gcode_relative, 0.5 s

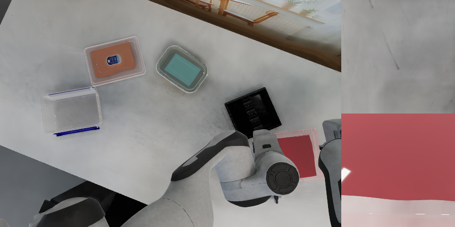R 582 -464 135, -8 16 -98, 82 56 3, 22. L 486 -309 109, 12 -16 -98, 83 55 1, 24. Camera 438 -14 973, 8 4 -100, 40 -92 0

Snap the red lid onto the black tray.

T1 G91 G1 X30.0 Y40.0 Z1.5 A-0.2 B-0.3 C2.8 S23.0
T2 G91 G1 X22.8 Y34.6 Z0.5 A0.0 B0.1 C3.1 S24.3
